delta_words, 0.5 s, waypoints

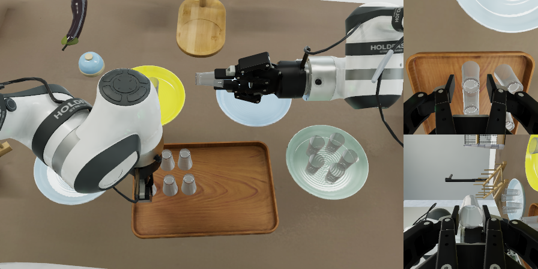R 51 657 489, -100 -1 -2, -1 100 -1, 33. L -94 800 330, 0 100 1, -4 -1 100, 51. Camera 850, 2 87 49, 100 -2 0

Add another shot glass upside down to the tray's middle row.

R right 0 tipaway 0 close 33 L close 50
